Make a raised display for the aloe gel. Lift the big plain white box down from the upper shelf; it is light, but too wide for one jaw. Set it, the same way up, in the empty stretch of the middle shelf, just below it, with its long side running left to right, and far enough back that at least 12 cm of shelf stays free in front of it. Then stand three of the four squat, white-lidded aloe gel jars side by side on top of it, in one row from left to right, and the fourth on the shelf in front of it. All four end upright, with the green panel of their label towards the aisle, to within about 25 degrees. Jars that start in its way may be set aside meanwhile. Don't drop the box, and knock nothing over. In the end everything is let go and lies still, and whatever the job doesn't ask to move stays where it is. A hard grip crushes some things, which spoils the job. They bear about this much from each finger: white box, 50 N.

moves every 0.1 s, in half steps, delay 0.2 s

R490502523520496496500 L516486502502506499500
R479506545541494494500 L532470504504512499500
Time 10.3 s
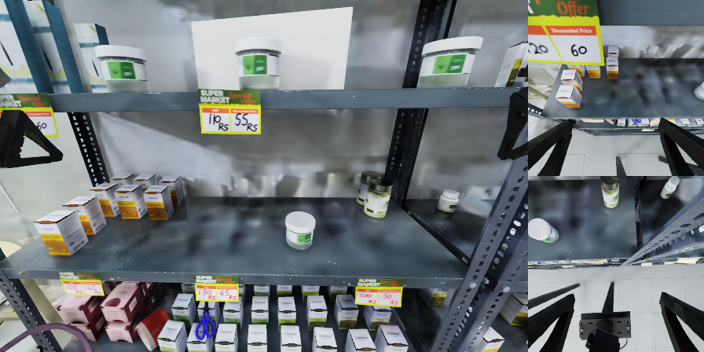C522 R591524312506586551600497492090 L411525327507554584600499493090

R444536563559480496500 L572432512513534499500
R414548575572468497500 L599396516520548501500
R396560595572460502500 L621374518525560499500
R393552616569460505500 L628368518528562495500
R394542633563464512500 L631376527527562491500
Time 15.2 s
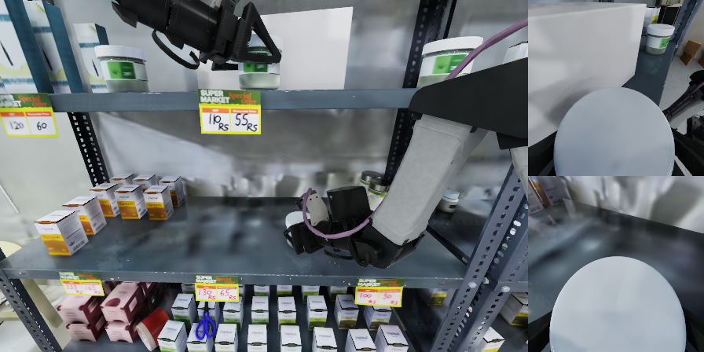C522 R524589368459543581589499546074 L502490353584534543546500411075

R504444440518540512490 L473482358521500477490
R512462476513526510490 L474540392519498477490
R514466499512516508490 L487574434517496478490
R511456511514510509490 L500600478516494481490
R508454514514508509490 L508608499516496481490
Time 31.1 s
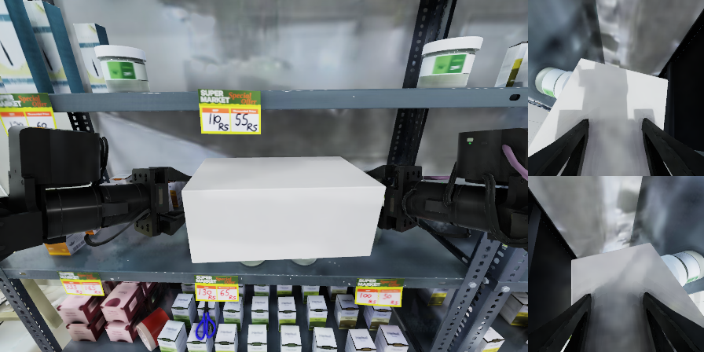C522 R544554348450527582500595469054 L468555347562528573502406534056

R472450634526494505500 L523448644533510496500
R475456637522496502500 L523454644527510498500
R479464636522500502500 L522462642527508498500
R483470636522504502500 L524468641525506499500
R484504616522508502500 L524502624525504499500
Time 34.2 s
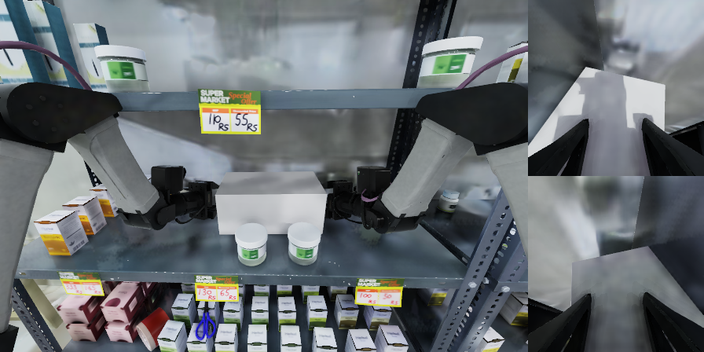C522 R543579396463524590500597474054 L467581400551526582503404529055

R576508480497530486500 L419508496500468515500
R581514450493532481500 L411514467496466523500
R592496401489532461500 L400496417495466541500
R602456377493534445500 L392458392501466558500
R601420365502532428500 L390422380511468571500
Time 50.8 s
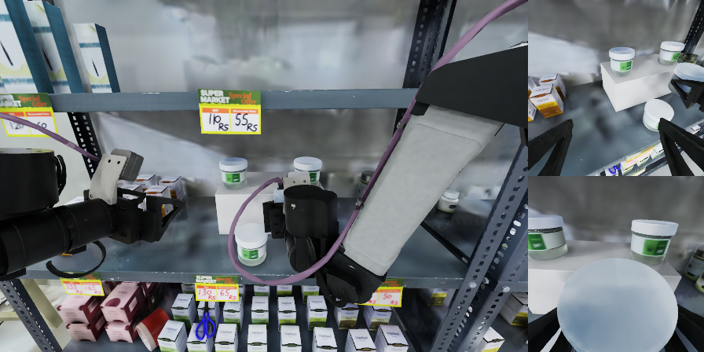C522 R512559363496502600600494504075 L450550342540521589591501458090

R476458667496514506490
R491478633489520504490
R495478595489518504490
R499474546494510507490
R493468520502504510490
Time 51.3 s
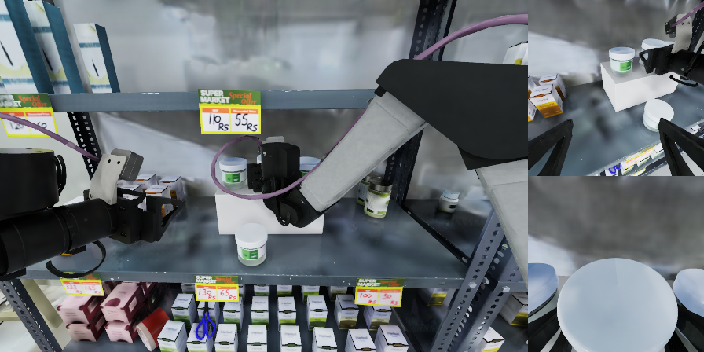C522 R507553392503504600600493497075 L450550342540521589591501458090

R495464509507502512490
R495456509510500515490
R495450509513500516490
R493448509513500516490
R493448509513500516490
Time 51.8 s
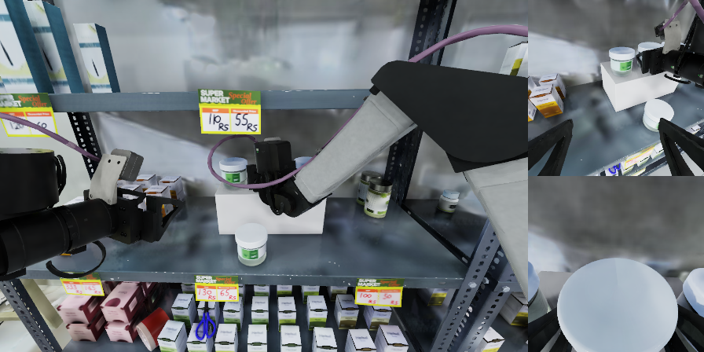C522 R507555393505508600599491496075 L450550342540521589591501458090

R496456506512500513490
R499468503508500510490
R502482499504500505490
R502486499
R502486499
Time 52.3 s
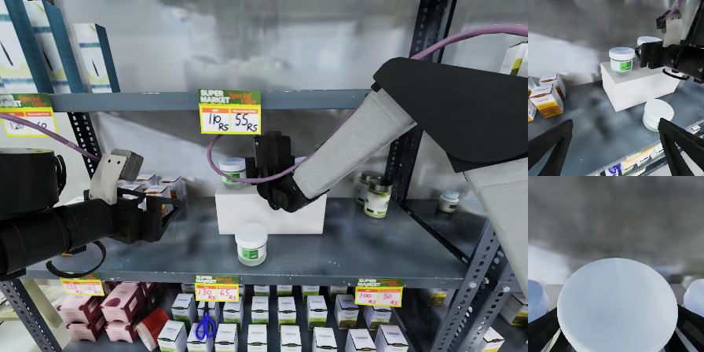C522 R506551394505504600600497495075 L450550342540521589591501458090

R500488500
R500488500
R499488498
R500488500
R500488500
R500488500
R499490498
R500494500
hold
R500504500
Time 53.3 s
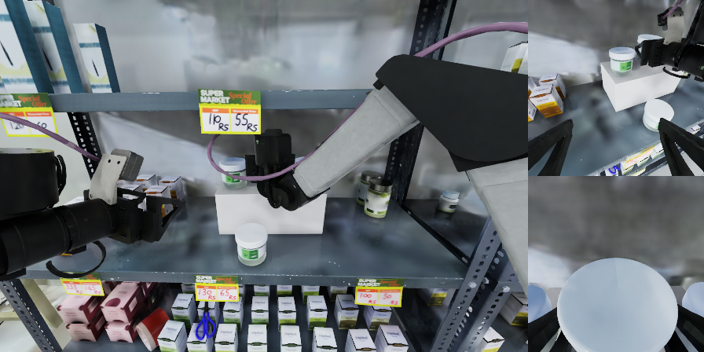C522 R506549394505503600600498495075 L450550342540521589591501458090

R499506498
R499506498
R500506500
R500506500
R500506500
R500506500
R500506500
R500526496494500500490
R501546493487500501490
R503558490485500500490
R502568488482500499490
R502564488484500498490
R501558491486498497490
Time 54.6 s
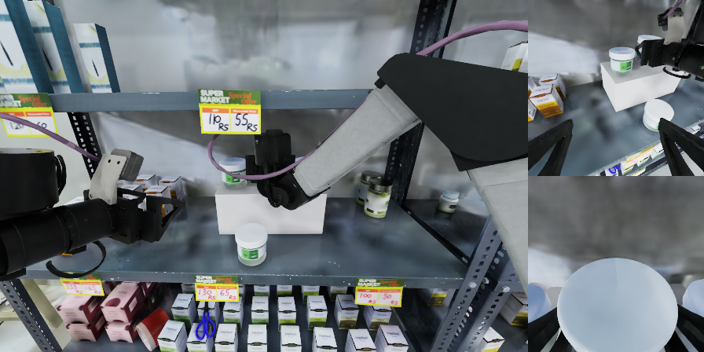C522 R506551394505506600600499495075 L450550342540521589591501458090

R499550492490498496490
R500544494490498496490
R500536494493500499515
R502530495496502500515
R503524464499502503514
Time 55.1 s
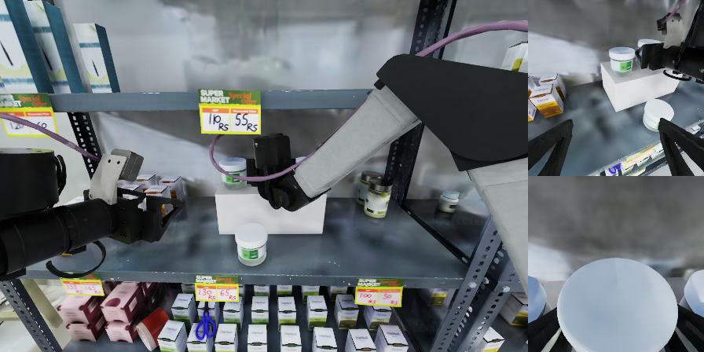C522 R506553394505509600600500495075 L450550342540521589591501458090

R504522434501504502500
R506540379495494498500
R506550347491484495500
R535560333478474487500
R560560338469466482500
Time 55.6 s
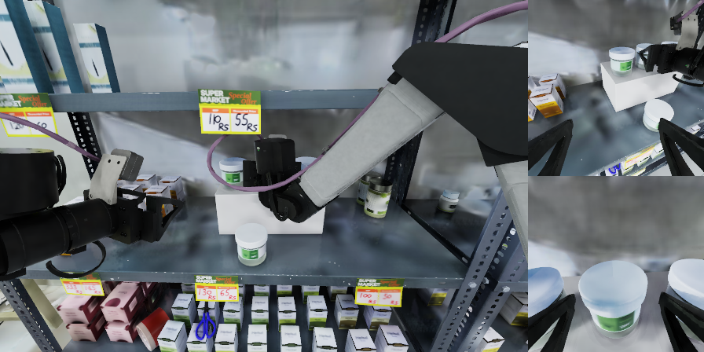C522 R506552379500506600600502499088 L450550342540521589591501458090

R591550350463464478500
R602550356462460474500
R605556363466462475500
R604566368471464475500
R587564399479478480500
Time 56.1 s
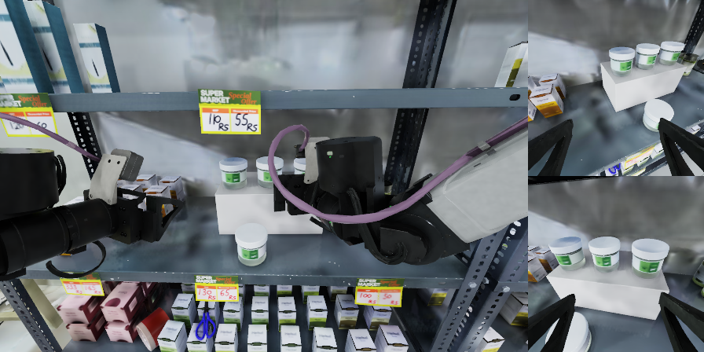C522 R524547348480513597598502520088 L450550342540521589591501458090

R571556429486490486500
R537568464483496483500
R517584483478496478500
R501592493475496475500
R500584496478496477500
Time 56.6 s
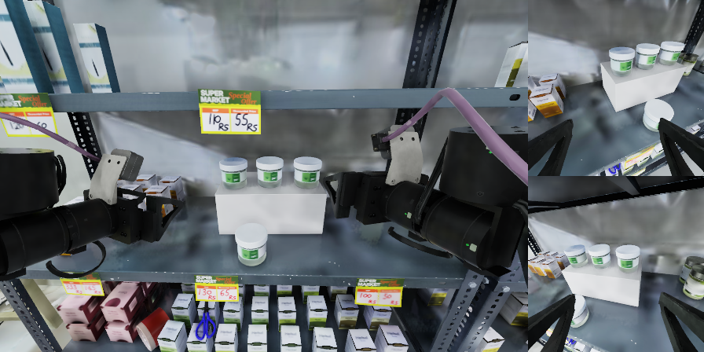C522 R538541335473507596596506526088 L450550342540521589591501458090

R500578496480498478500
R500574496481498480500
R503564497484498481500
R503538497489498489500
R501514497496500495500
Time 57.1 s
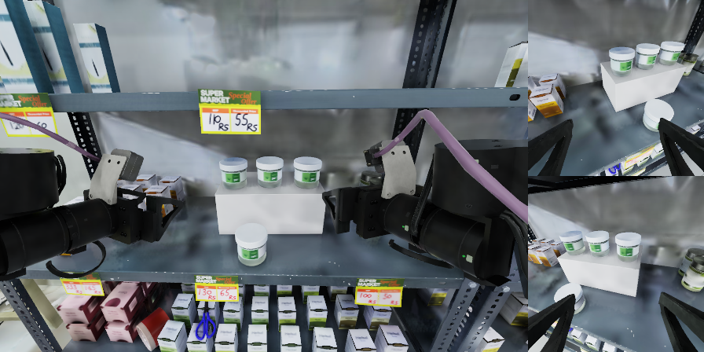C522 R538550335473517595596500527088 L450550342540521589591501458090

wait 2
R501496502
R501496502
R501496502
R501496502
R500496500
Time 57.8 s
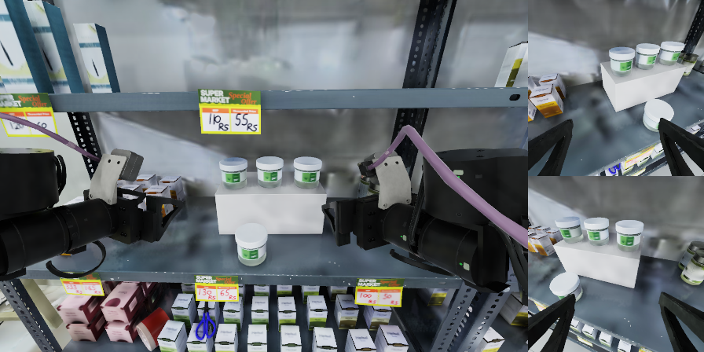C522 R538552334473520594596499528088 L450550342540521589591501458090

R500494500
R498494501
R498496501
R498496501
hold
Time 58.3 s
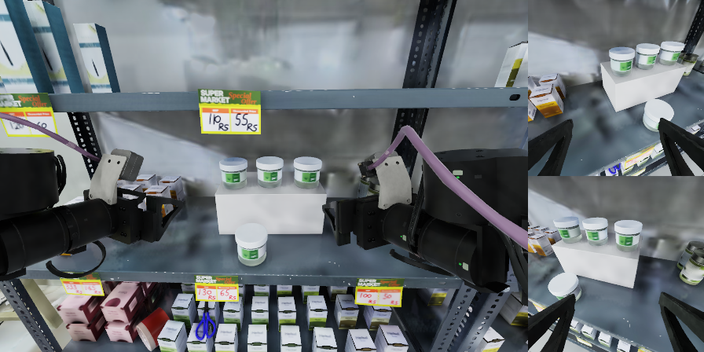C522 R538552334474520594596499527088 L450550342540521589591501458090

hold
hold
hold
hold
hold
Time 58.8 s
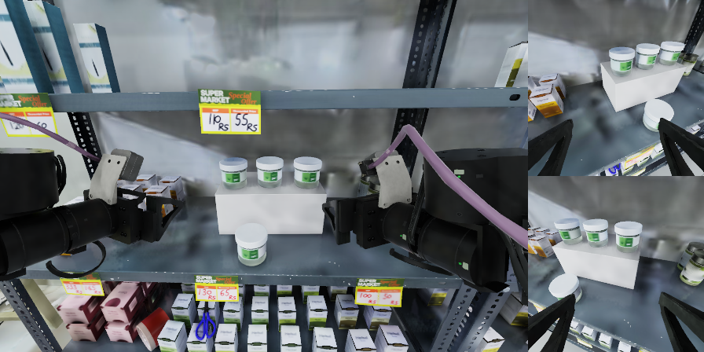C522 R538552334474520594596499527088 L450550342540521589591501458090

hold
hold
hold
hold
hold
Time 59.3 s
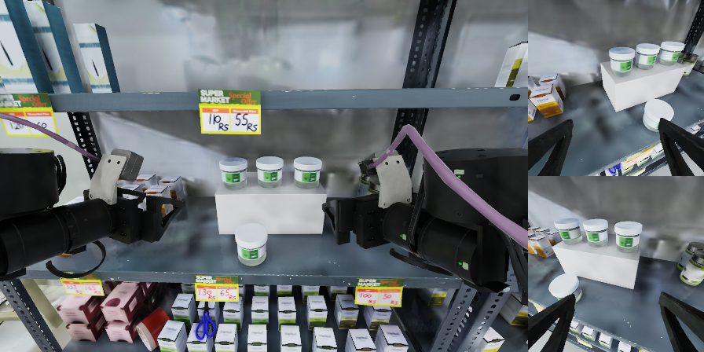C522 R538552334474520594596499527088 L450550342540521589591501458090

done
